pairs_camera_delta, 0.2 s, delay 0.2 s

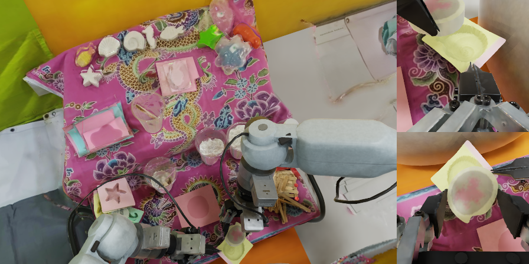R 92 251 975, -14 77 63, -98 -4 -17, 52. L 50 301 998, 77 27 57, -4 92 -39, 0. Camera 1062, 0 -40 -91

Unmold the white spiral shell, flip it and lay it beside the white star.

R: position x=-27 y=-60 z=-51 rotation rx=+9.6 ry=-18.7 rz=-1.2 grip=-11 | L: position x=-13 y=-10 z=-22 rotation rx=-0.6 ry=-0.8 rz=+0.1
